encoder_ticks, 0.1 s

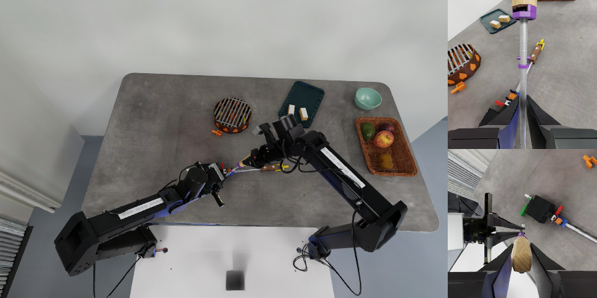R joints 32 81 79 -55 -36 8, 243 -41 240, 5 69 -72, 59 -60 -54, 20. L joints -51 65 32 1 0 15, 228 36 143, 55 -63 -55, -83 -52 -23, 7. Camera -126 47 979, 49 -1 -87, 1 -100 2
2412,2966,2948,1427,1641,2143,20,1473,2787,2409,2064,2045,2224,7

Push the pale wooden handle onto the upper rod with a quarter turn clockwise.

2412,2965,2946,1430,1644,2150,0,1473,2787,2409,2064,2045,2224,0
